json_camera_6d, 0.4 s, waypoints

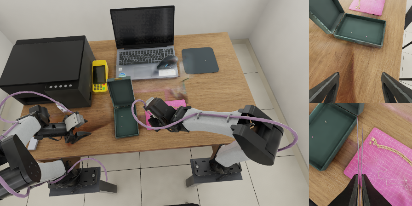R -1 71 841, -36 4 93, 76 -57 32, 5. L -307 111 809, 71 3 70, 40 80 -45, 60. Camera 858, -2 -47 -88
{"right": {"position": [-0.001, 0.071, 0.841], "rotation": [-0.544, -0.819, -0.180, 0.757, -0.572, 0.316], "gripper": 0.005}, "left": {"position": [-0.307, 0.111, 0.809], "rotation": [0.572, -0.602, -0.557, 0.405, 0.798, -0.446], "gripper": 0.060}}

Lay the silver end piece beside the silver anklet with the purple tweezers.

{"right": {"position": [-0.082, 0.110, 0.787], "rotation": [-0.589, -0.789, 0.172, 0.798, -0.536, 0.277], "gripper": 0.004}, "left": {"position": [-0.307, 0.111, 0.809], "rotation": [0.576, -0.606, -0.549, 0.403, 0.795, -0.454], "gripper": 0.060}}
